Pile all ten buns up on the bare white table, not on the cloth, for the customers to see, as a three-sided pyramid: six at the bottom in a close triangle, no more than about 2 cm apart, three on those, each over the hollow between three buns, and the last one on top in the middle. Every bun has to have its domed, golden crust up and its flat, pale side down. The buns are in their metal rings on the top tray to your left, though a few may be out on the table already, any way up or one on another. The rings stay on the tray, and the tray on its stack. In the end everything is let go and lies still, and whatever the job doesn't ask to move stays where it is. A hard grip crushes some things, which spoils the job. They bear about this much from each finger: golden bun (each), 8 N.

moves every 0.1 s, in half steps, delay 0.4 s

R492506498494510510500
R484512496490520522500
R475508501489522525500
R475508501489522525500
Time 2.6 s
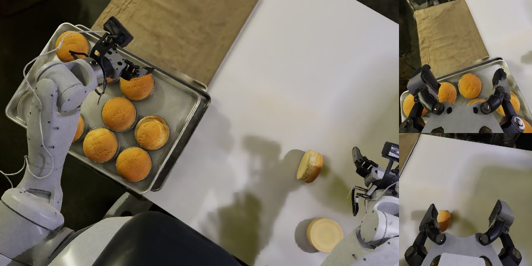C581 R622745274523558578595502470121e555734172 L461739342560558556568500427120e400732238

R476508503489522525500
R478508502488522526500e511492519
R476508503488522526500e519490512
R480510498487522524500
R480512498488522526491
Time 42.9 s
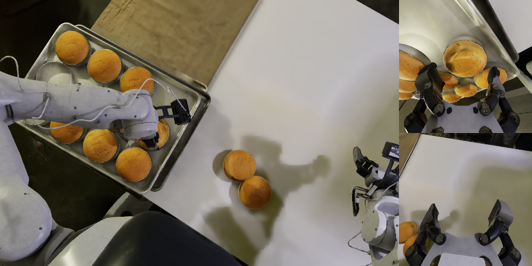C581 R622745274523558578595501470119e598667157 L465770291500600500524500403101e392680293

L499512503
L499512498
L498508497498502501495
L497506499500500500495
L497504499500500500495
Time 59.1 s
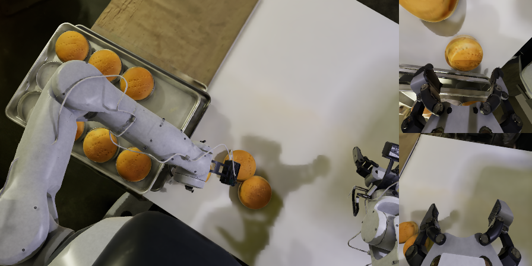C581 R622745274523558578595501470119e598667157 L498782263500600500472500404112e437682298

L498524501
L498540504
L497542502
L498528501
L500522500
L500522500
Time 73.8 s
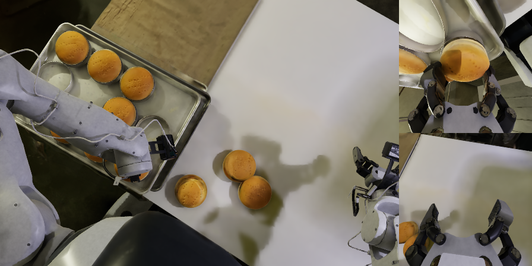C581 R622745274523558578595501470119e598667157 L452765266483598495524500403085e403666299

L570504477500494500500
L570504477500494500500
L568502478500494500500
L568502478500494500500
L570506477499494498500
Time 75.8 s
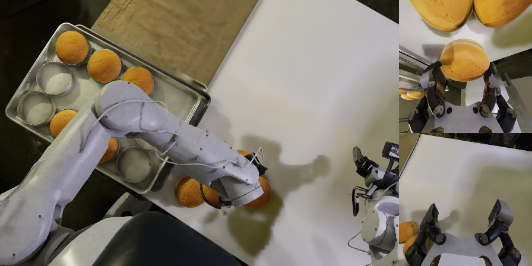C581 R622745274523558578595501470119e598667157 L515776247485599492546500411085e460684288

L502530496
L502526496
L501524497
L498524497
L500520496
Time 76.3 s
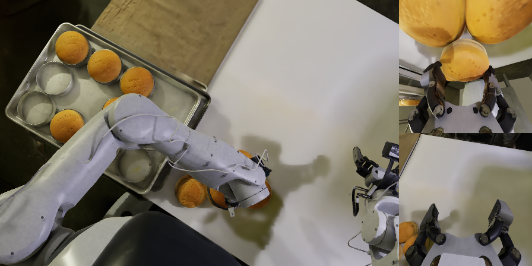C581 R622745274523558578595501470119e598667157 L519784246484598491548500412085e465689283

L500518496
L500512496
L498512497
L501514497
L501516497
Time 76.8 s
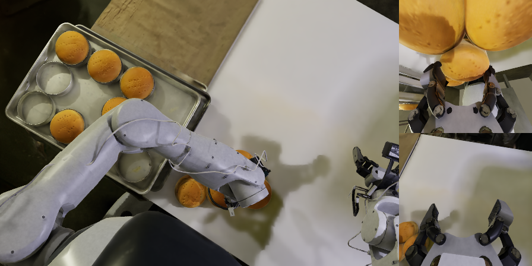C581 R622745274523558578595501470119e598667157 L519789246484598491548500412085e465691281

L500510496
L498506497e504494500
L501504497e504492500
L503500501
hold
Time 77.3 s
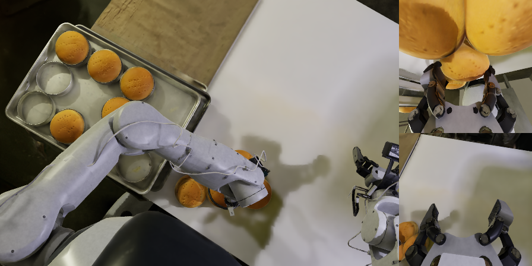C581 R622745274523558578595501470119e598667157 L519791246484598491548500412085e465693280

hold
hold
hold
hold
hold
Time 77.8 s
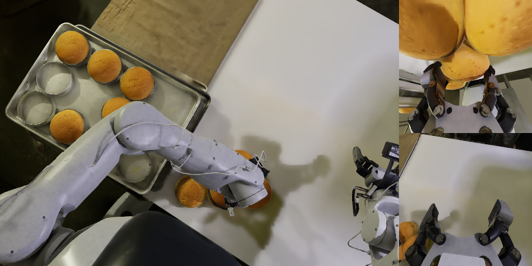C581 R622745274523558578595501470119e598667157 L519792246484598491547500412085e466692280

L500500500502498499516
L500500500502498499516
L497500499500500500510
hold
hold
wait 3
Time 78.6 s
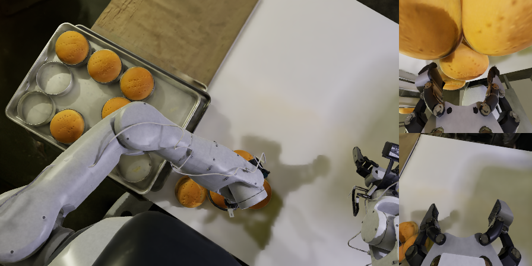C581 R622745274523558578595501470119e598667157 L519792246485598492547500412100e465691281

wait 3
L491476508
L480450517
L468444528501500497500
L459452534
L454460537501500497500
L454460537502500496500
L453462538
L453464538502500496500
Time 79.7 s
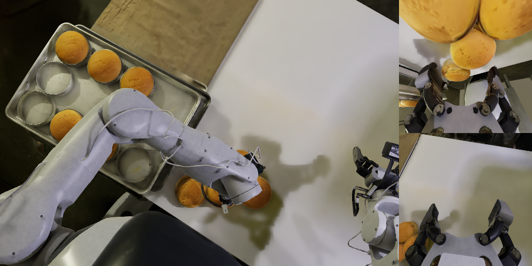C581 R622745274523558578595501470119e598667157 L512782250485599492548500412100e459686288

L451468539
L447472541502502496500
L444480543
L442486544502500496500
L444492543
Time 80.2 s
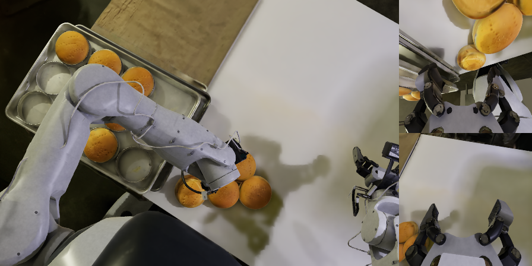C581 R622745274523558578595501470119e598667157 L500773260488599493548500412100e444678297

L441494542
L442494544502500496500
L442492544
L440492540
L441494542502500499500
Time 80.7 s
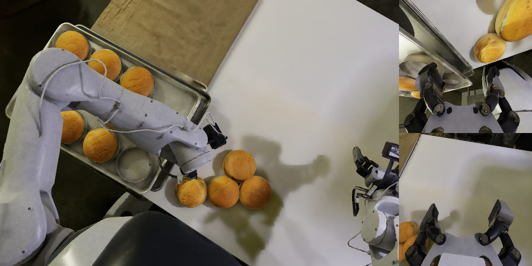C581 R622745274523558578595501470119e598667157 L487770269491599494548499412100e429672301

L441494542502500496500
L441494542
L441494542502498499500
L440492543503498498500
L441492542
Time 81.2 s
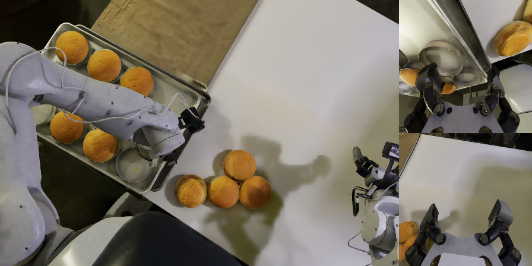C581 R622745274523558578595501470119e598667157 L472769281494600496547499412100e410666301

L441494542501500497500
L441494542e431500467
L440494540502498499500e434504463
L467498522
L470498520
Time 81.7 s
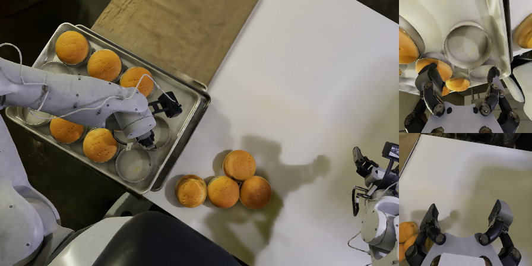C581 R622745274523558578595501470119e598667157 L459767291497600498547500412100e395663296

L467496522501500497500
L464496526
L477498516
L481498516
L480498514
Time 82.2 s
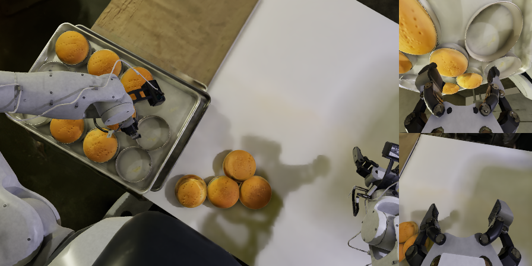C581 R622745274523558578595501470119e598667157 L447766300499600499547500412100e382662290

L482498513
L486500511
L487500510
L491500505
L491500505502500499500
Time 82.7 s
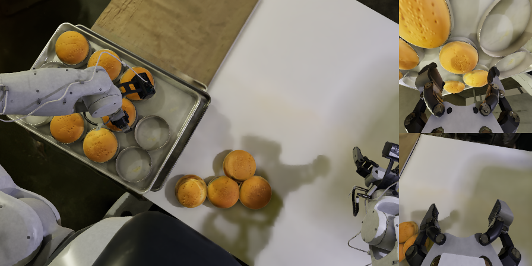C581 R622745274523558578595501470119e598667157 L443765303499600499548500412100e377662286

L488498507
L490498506
L495500503
L497500502
hold
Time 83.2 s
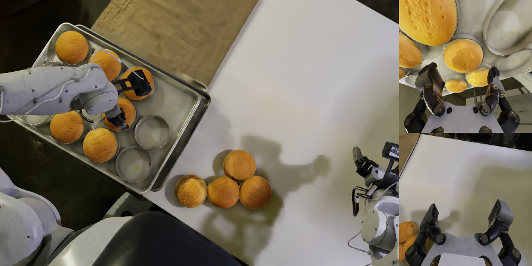C581 R622745274523558578595501470119e598667157 L440765305500600500548500412100e376662285

hold
L497514499
L497528499
L495524496
L495520496
L499520498
L499522498
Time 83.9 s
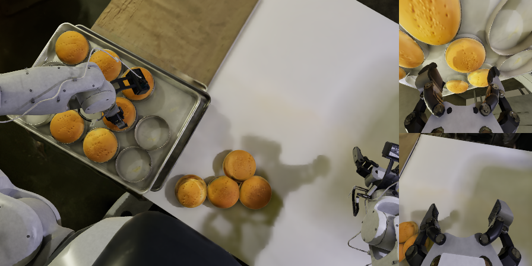C581 R622745274523558578595501470119e598667157 L439767306500600501548500412100e375662284

L499520498
L498518497
L500512496
L501510497
L499514498
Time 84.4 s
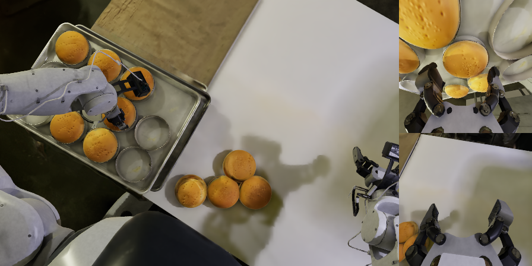C581 R622745274523558578595501470119e598667157 L439771306500600500548500412100e377663286

L499514498
L498508497498500501495
L501504497498500501495
L501504497500500500495
L501502497500500500495
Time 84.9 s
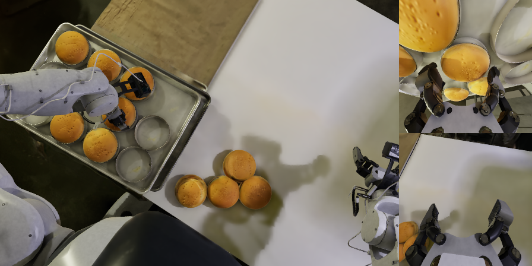C581 R622745274523558578595501470119e598667157 L439774305500600500548500412100e378664287

L501502497500502500495
L499502498498500501495
L499502498498500501495
L497500499500500500495
L499500498500500500495
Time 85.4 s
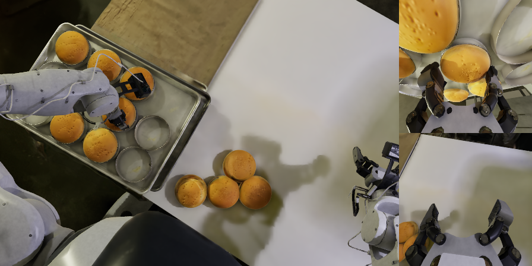C581 R622745274523558578595501470119e598667157 L439774305500600500548500412091e379664287

L499500498500500500495
L499502498500500500495
L499502498499500498495
L499500498499500498509
hold
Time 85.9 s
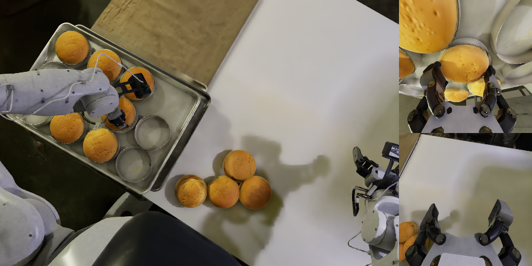C581 R622745274523558578595501470119e598667157 L439774305500600500548500412086e379664287

hold
hold
L500486500500500500507
L500472500
L512452500
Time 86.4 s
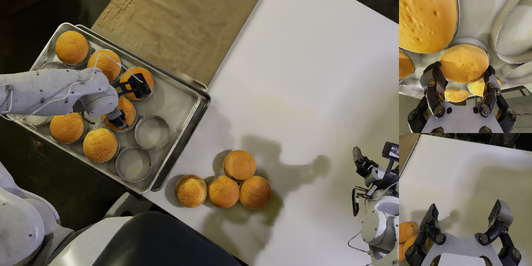C581 R622745274523558578595501470119e598667157 L439774305500600500548500412085e378664287

L522436498502504499500
L545450489503510498500
L560468483502512496500
L565484473501514497500
L566490474502514499500
L568494469502516499500
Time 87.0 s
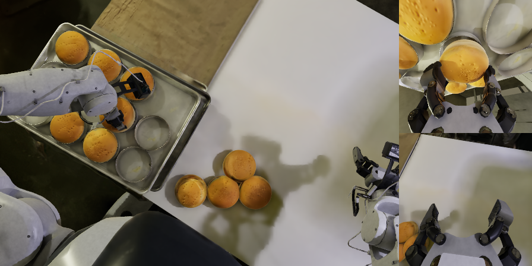C581 R622745274523558578595501470119e598667157 L440766303499600499546500411085e377662286

L568496469502516499500e551518530
L565498468500514500500e551522528
L567498467499514498500
L566498470499514498500
L566498470502514499500
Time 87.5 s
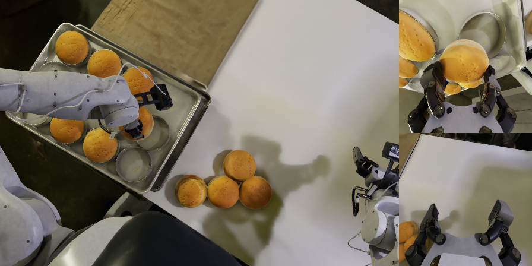C581 R622745274523558578595501470119e598667157 L457763295499600500535500406085e389662293

L564498471502514499500
L565496468500514500500
L566496470500514500500
L566498470502514499500e563520509
L565498468502514499500e562522507
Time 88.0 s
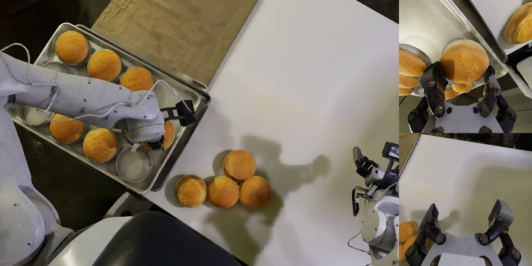C581 R622745274523558578595501470119e598667157 L472763286500600499523499403085e403666299

L566498465499514498500
L567498467499514498500
L566498470502512499500
L563510469502512499500
L560522471499512498500
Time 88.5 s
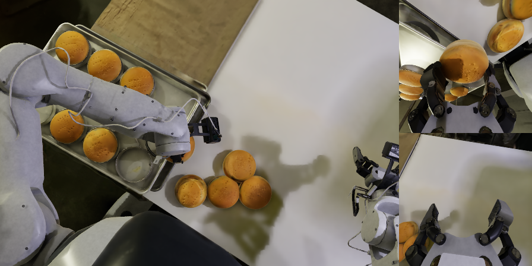C581 R622745274523558578595501470119e598667157 L488763278499600499512500401085e420670301

L548538476499510498500
L543548482502508499500
L530560484500508500500
L525562487
L512538493
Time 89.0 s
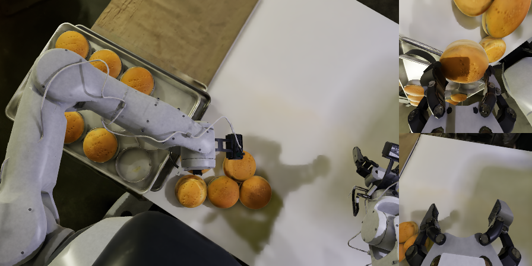C581 R622745274523558578595501470119e598667157 L502768271500600500502500400085e435674300

L507534496
L507538500
L503540498
L505524497
L504518500
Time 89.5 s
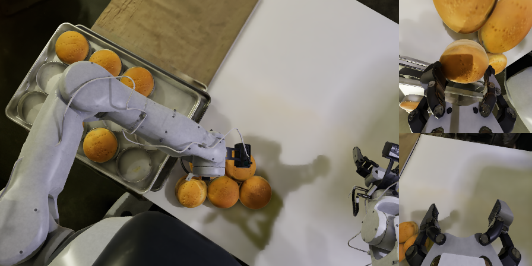C581 R622745274523558578595501470119e598667157 L507780269500600500498500400085e443681297

L505518501
L504518500
L504514500
L504512500
L504508500
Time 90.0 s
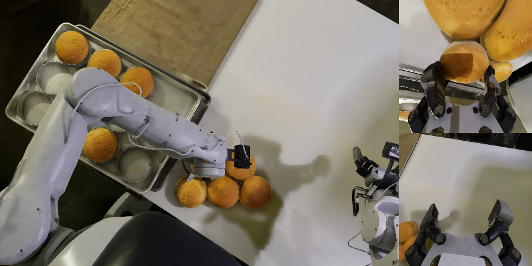C581 R622745274523558578595501470119e598667157 L507787268500600499498499400085e444685295

L504508500
L504508500
L504508500
L504504500500502500515e498512497
L504500500502502499515e496510498
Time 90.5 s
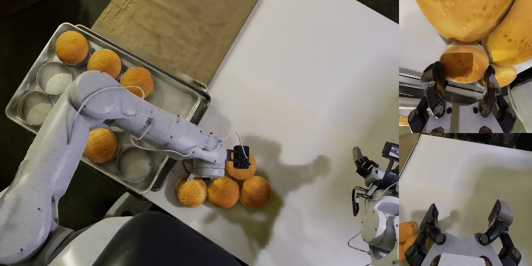C581 R622745274523558578595501470119e598667157 L507791268499600499498499400085e445687294

L506498499499500498510
L503498501
L504498502
L504498502
L504498502
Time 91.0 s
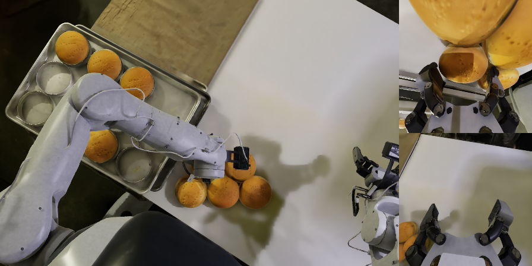C581 R622745274523558578595501470119e598667157 L507792268499600500497500400099e444689294

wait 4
L499472503
L498444504
L497430511
L492430514
L482438525
L476444533
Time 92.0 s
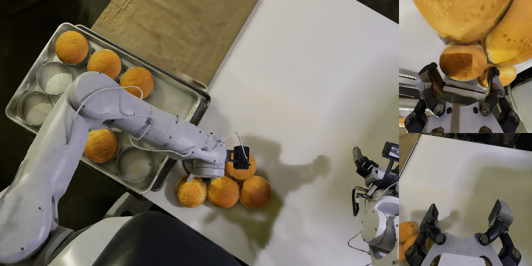C581 R622745274523558578595501470119e598667157 L507787268499600499498499400099e442686295

L466458541
L462468546
L455480550
L454488551
L452492552
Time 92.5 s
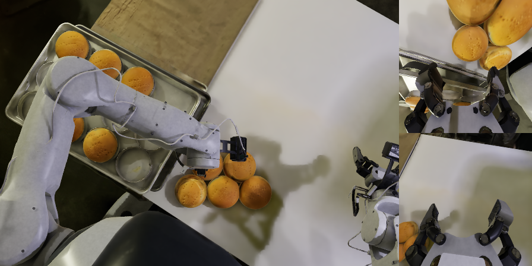C581 R622745274523558578595501470119e598667157 L501773275500600499497499400099e434678300

L454492551
L454494551
L454494551
L454492551
L455492553e449496493
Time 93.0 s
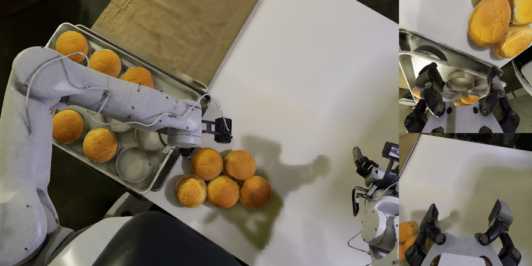C581 R622745274523558578595501470119e598667157 L490770287500600499497499400099e421673301

L455494553e451500492
L453496549
L453496549
L455494553
L455492553
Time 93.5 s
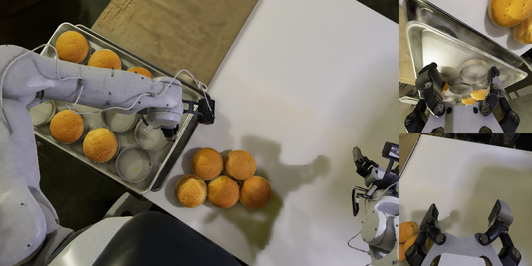C581 R622745274523558578595501470119e598667157 L479768301500600499497499400099e409670300

L453492554
L453492554
L455494553
L473496533
L475496529e484506493
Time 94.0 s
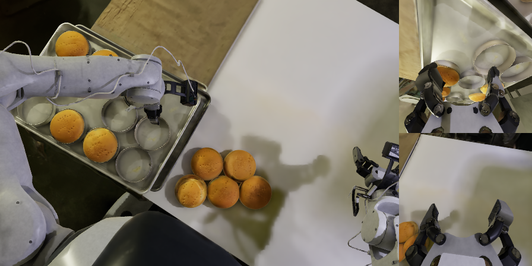C581 R622745274523558578595501470119e598667157 L468767312500600499497499400099e400668298

L475496529e483506491
L472498531
L481500518
L486498515
L488498514
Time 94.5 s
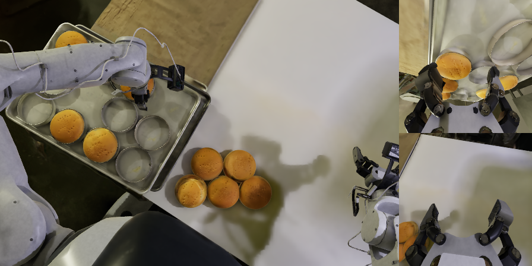C581 R622745274523558578595501470119e598667157 L459765322500600499497499400099e394667296

L487498517
L489498513
L491498512
L496498509
L494496510
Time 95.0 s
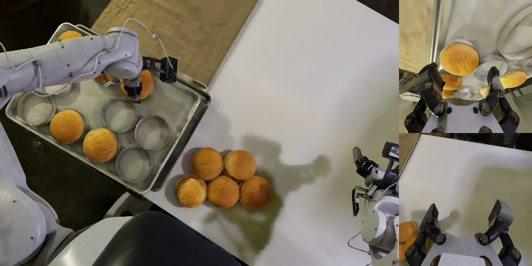C581 R622745274523558578595501470119e598667157 L455765326500600499497499400099e392667295

L494496510
L493498511
L497498507
hold
hold
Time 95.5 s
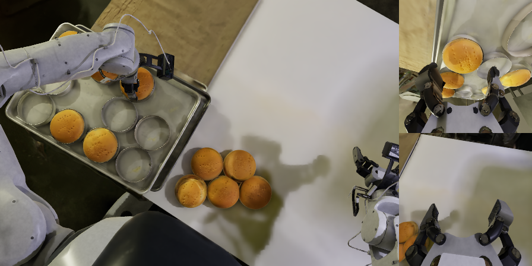C581 R622745274523558578595501470119e598667157 L453765329500600499497499400099e391667295

hold
L500512500
L500524500
L500522496
L499520494
L501522497
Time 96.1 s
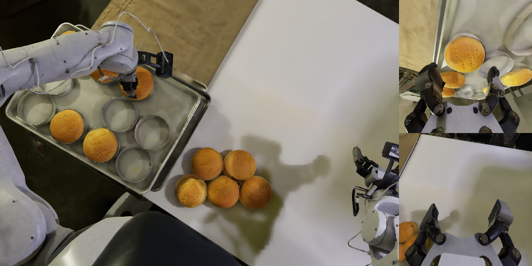C581 R622745274523558578595501470119e598667157 L453765330500600499497499400099e391667295

L498524497
L500520496
L500518496
L500514496
L500514496
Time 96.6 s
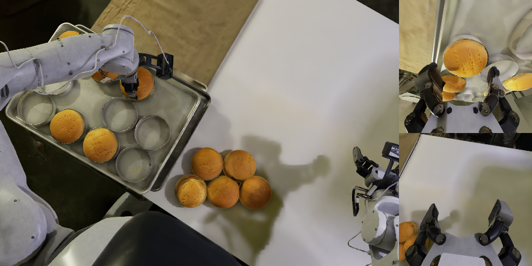C581 R622745274523558578595501470119e598667157 L453769330500600500497500400099e392669295

L501516497
L500516496
L498510497501500502495
L500506496500500500495
L501504495498502501495
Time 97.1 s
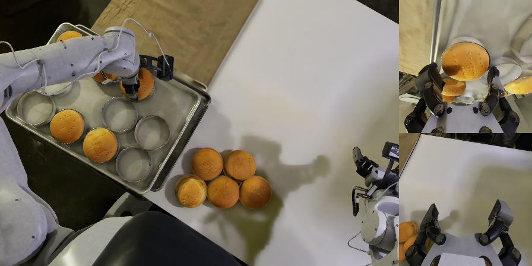C581 R622745274523558578595501470119e598667157 L453772330500600500498500400099e393670296

L500504496498502501495
L500504496500500500495
L498502497500500500495
L498502497498500501495
L497502499498500501495
